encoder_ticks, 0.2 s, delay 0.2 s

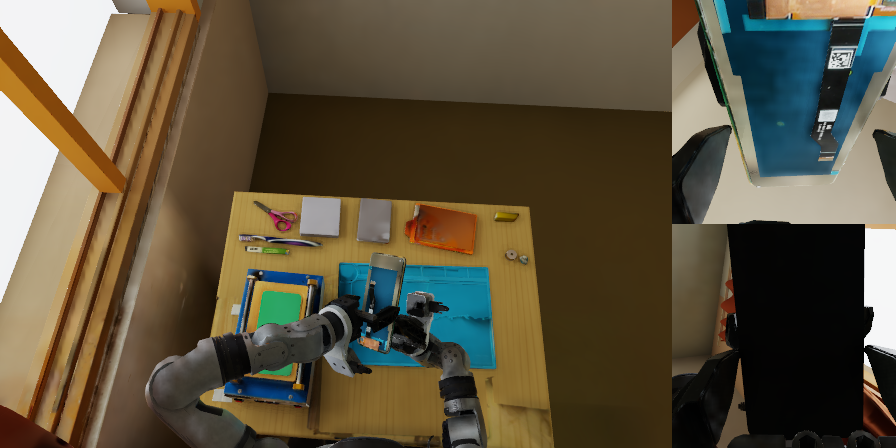R joints -31 -13 6 27 85 62 72, 263 -22 232, 15 61 78, 30 72 -63, 76. L joints -127 74 -103 -33 15 -6 -26, 279 -8 256, 52 -62 -58, 32 78 -54, 81. Camera 48 44 1086, 41 3 -91, 7 -100 0
1694,1905,2118,2360,3019,2751,2871,76,609,2885,877,1675,2221,1976,1750,81

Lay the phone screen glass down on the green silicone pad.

1694,1905,2118,2360,3019,2751,2871,65,652,2905,868,1682,2256,1975,1833,77
